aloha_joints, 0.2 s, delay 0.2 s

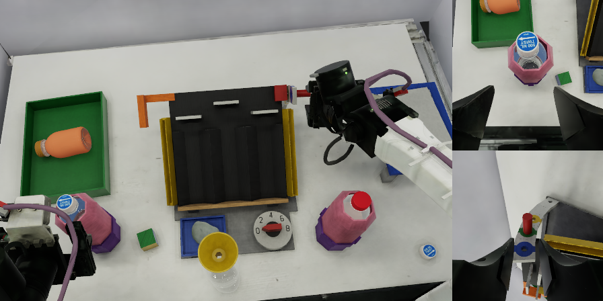R joints 22 96 78 -32 22 110, 444 -168 187, 69 -15 -71, -71 5 -70, 36. L joints 14 29 43 -47 12 8, 194 323 211, 85 0 -53, -1 -100 -2, 86. Camera 5 46 888, 43 -3 -90, -10 -99 -2
[0.239, 0.504, 0.757, -0.828, 0.207, 0.144, 0.99, 0.380, 1.684, 1.355, -0.559, 0.392, 1.922, 0.41]

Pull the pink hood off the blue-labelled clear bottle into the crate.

[0.236, 0.523, 0.722, -0.819, 0.226, 0.153, 1.00, 0.380, 1.684, 1.355, -0.559, 0.392, 1.922, 0.42]
